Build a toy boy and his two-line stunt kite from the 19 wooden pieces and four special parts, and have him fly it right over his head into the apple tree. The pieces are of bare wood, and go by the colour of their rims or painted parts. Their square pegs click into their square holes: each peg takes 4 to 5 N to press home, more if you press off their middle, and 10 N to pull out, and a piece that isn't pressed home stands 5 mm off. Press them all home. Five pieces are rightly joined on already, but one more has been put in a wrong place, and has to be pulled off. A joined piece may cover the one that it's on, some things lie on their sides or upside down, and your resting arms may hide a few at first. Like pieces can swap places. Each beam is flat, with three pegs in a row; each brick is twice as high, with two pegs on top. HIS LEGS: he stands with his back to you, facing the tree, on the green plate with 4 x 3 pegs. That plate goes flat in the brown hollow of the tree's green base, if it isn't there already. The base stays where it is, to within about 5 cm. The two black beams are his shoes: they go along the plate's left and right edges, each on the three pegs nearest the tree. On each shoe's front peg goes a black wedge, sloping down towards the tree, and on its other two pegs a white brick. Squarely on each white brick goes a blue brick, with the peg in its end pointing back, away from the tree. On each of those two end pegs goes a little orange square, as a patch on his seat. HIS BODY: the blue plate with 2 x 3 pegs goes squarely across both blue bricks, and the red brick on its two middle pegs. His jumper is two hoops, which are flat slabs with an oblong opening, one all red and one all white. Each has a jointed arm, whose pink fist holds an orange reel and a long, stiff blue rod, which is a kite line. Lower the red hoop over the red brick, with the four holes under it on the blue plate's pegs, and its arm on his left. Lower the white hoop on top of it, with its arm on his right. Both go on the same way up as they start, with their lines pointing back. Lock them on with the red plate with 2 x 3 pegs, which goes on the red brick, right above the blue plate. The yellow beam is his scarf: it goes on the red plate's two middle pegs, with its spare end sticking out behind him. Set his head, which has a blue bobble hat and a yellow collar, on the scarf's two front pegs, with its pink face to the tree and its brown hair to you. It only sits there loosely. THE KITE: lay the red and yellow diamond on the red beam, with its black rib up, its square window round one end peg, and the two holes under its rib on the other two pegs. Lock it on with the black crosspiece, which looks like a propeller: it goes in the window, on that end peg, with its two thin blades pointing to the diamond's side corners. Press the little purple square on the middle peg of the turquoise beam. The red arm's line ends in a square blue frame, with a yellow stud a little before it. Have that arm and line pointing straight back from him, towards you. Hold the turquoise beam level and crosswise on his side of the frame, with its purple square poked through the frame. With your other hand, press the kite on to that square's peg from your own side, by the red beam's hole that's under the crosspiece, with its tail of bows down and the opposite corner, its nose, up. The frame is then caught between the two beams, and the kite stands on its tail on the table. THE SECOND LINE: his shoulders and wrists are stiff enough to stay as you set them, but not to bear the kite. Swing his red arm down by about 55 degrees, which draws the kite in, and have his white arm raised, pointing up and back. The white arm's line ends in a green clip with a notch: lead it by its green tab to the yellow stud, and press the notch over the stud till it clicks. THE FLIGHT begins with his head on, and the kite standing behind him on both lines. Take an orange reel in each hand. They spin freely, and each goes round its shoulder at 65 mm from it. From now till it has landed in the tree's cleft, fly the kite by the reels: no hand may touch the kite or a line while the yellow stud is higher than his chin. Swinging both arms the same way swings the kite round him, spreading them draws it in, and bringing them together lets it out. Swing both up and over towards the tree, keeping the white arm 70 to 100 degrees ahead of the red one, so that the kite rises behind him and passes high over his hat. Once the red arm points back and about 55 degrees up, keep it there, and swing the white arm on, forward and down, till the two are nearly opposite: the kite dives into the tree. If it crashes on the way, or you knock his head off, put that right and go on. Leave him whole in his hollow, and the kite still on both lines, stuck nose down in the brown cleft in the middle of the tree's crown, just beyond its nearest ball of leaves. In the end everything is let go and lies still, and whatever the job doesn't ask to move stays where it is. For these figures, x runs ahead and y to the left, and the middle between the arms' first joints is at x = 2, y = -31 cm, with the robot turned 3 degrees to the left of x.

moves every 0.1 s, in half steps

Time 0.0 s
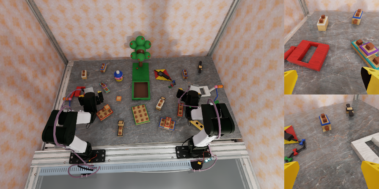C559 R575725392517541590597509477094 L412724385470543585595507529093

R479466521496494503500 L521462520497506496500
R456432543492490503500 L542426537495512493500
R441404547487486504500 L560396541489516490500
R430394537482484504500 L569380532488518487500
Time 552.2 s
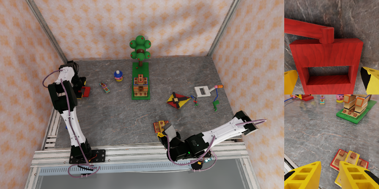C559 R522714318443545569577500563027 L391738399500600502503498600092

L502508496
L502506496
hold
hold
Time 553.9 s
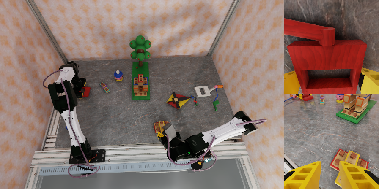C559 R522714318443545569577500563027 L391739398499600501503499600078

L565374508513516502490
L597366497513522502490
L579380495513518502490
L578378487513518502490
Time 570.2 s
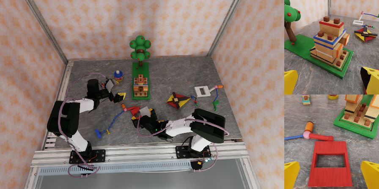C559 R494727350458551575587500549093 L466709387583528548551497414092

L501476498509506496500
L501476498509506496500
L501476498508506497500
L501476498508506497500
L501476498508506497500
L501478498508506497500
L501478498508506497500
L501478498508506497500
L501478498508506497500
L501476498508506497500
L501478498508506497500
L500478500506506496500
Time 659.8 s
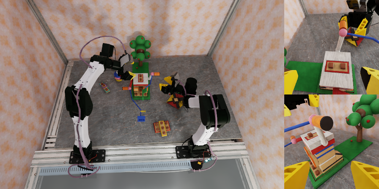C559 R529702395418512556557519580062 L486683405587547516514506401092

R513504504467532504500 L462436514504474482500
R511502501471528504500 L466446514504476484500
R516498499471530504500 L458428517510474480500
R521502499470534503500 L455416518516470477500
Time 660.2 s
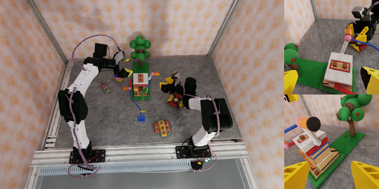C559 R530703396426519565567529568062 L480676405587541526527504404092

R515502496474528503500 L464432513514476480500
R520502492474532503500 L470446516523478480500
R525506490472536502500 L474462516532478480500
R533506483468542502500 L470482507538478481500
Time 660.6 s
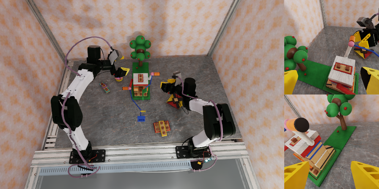C559 R533703395437527572576537553062 L475672404587531537537507407092

R537504480468544502500 L467478504546476480500
R544508475469546500500 L467470495551476478500
R548516470469548500500 L467468486551478478500
R548520466470548498500 L470486483541480480500
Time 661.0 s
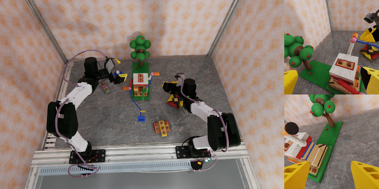C559 R538702392452537580585542531062 L471677399585519549546515413092

R548520466472546497500 L473504482529482481500
R545518469477538497500 L478512487522484482500
R547516468479538496500 L479520480515484483500
R547516463481538497500 L477522475512484484500
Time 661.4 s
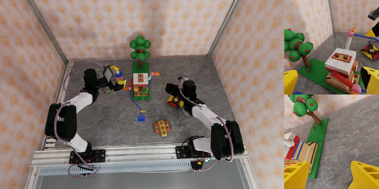C559 R544704388468547582590543510062 L468686393584512553551513415092

R544512461484536496500 L477522471510484485500
R547510459487536496500 L475522465510486485500
R550510458487536496500 L476522463508486484500
R552510454487538494500 L475526461508486484500
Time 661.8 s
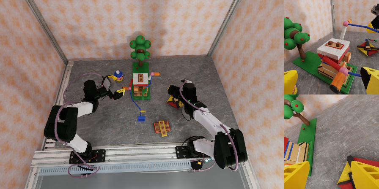C559 R550705383482552583591542494062 L466697385582510556555506417092

R553508453487538494500 L474522454505486485500
R556508450488538492500 L474520449505486485500
R559510449488538492500 L474518449505484485500
R567510437488544487500 L481496471511486487500
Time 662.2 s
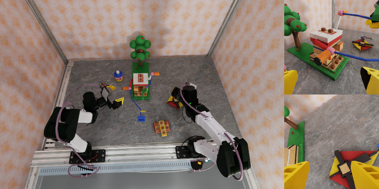C559 R556705377497556583590538477062 L463706375581510558559497419092

R573510429489548486500 L485478495515490492500
R560510443490538488500 L490466511517492493500
R536508451488528487500 L490474511513492496500
R509508455487520487500 L491480509511492496500
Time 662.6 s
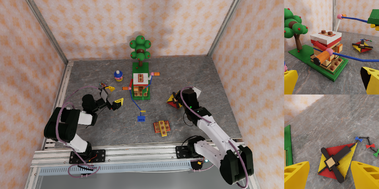C559 R562706370512560579587532463062 L462704374580506559560499420092

R470506462484506488500 L491486509508492497500
R449498472486500488500 L491486509508492497500
R441496484487496491500 L491488509507492499500
R441496480489494490500 L491488509507492499500
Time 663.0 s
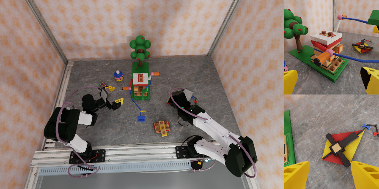C559 R552708366510566575590525466062 L462704374580506560560499420092

R439498474489492490500 L492488507507494499500
R438490471494490490500 L492488507507494499500
R444492461494488490500 L492488507507494499500
R452498449493486487500 L492488507507494499500
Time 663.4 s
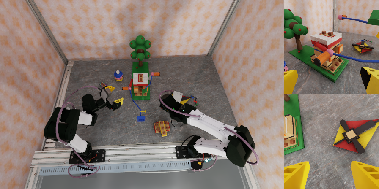C559 R537710360503571570595520477062 L462704374580506560560499420092

R462500445494486486500 L492488507507494499500
R476500437496484487500 L492488507507494499500
R486498428497482487500 L495490506507494499500
R494498428497482487500 L496494503505496498500
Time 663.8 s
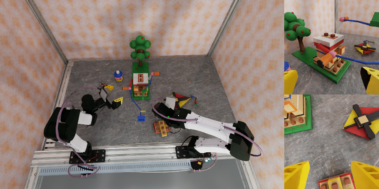C559 R529711351496574567598515488062 L462703375579504562562501421092

R505502422498482486500
R517510421498480481500
R524514429498482481500 L501508498
R532518440500484478500 L501510498
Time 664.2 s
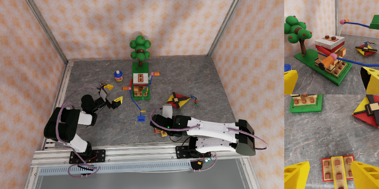C559 R525713336488577563599511506062 L461701375578502562562503422092

R535518453502488479500 L500510500
R535516461504488479500 L500510500
R537512471504492482500 L500510500
R533512487507496486500 L500510500
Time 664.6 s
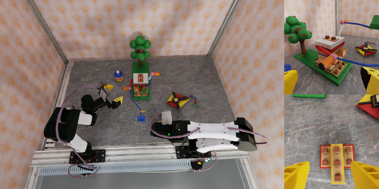C559 R525716329486579560599506515062 L461701375578501562562503422092

R531514500507500486500 L502510501
R529516505508502488500 L501510498
R523514507507502490500 L500510500
R521516508509500491500 L500510500
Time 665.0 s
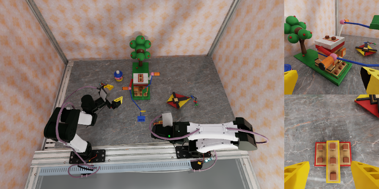C559 R528719328489579560599502515062 L461701375578502562562502422092

R515516510509500491500 L500510500
R513510511508500493500 L500510500
R510504512508500493500 L500510500
R511500510510500494500 L500510500
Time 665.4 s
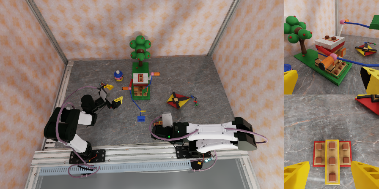C559 R528720328489579560599502516062 L461701375578502562562502422092

R513500509508500493500 L501510498
R513500509508500493500 L500510500
R515500510508500493500 L502510501
R513498509508500493500 L502508501
R515498510508500493500 L502508501
R513498509508500493500 L502508501
R513498509508500493500 L502508501
R513498509508500493500 L502508501
R513498509508500493500 L502508501
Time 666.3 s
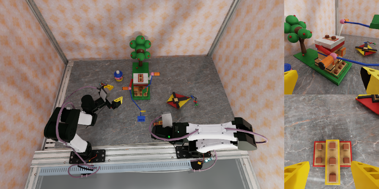C559 R528721328489579560599502516062 L461702375578502562562502422092

R513498509508500493500 L502508501
R513498509508502493500 L500504500
R513498509508502493500
R513500509507502495500
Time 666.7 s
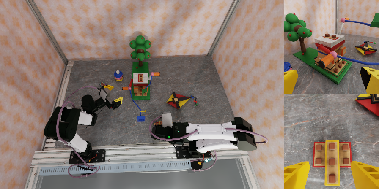C559 R528721329489579560599501516062 L461702375578503563563501422092

R514500507505502494500
R513500506505500494500
R511498505505500494500
R511498505505500494500
R511498505504500496500
R513498506504502496500
R513498506504502496500
R511498505504500496500
R511498505504500496500
R511498505504500496500
R510512512506502496500
R508524515506502496500
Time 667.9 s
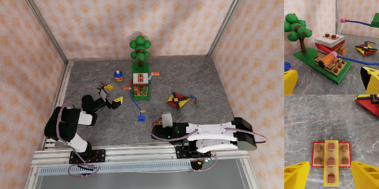C559 R528722329490579561599500517062 L461702375578503563563501422092

R504532520506502496500
R497532523
R493530523
R492526521
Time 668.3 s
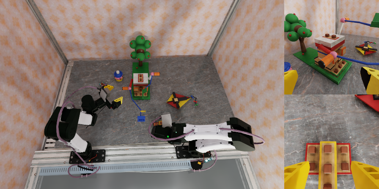C559 R529728331492578561599498516062 L461702375578503563563501422092

R491520518
R492512512
R495510511
R497512510
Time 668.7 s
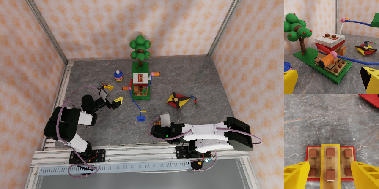C559 R528730332490578562599499517062 L461702375578503563563501422092

R499518511
R499518511502502501500
R497516510
R498510508
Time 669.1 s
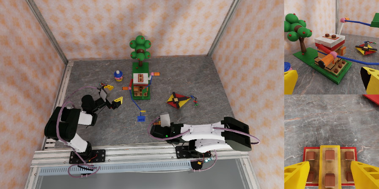C559 R528732334491577563599499516062 L461702375578503563563501422092

R497504505
R500502504
R503504504
R504504502
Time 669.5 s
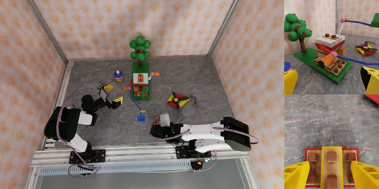C559 R527732334490577563599500516062 L461702375578503563563501422092

R504504502
R505504503
R505504503
R505504503
R505504503
R505504503
R504504502
hold
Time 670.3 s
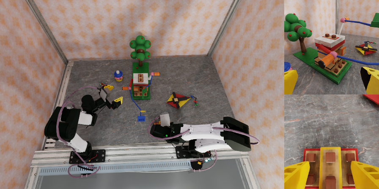C559 R527733334490577563599499516062 L461702375578503563563501422092

hold
hold
R500500500498500499460
R500500500498500499460
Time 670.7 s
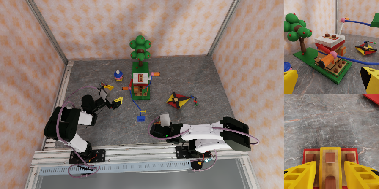C559 R528733334491577563599499516036 L461702375578503563563501422092

R501500498500500500460
R499500497500500500471
R499500497500500500471
R499500497500500500471
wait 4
R498464508500504504490
R495428515502506510490
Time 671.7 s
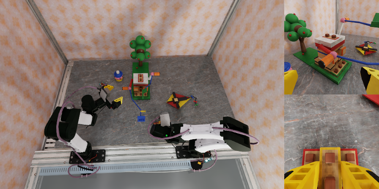C559 R528732334491577563599499515031 L461702375578503563563501422092

R508398538503518513490
R522380558503530513490
R551386563501538507490
R569394559497538501490
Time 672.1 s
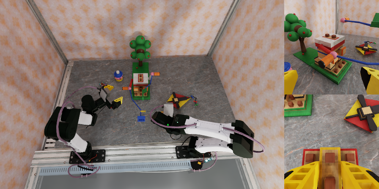C559 R531716345498575566600506496031 L461702375578503563563501422092

R564396546497530501490
R553390537499524506490
R514382529505506512490
R487378527510496516490
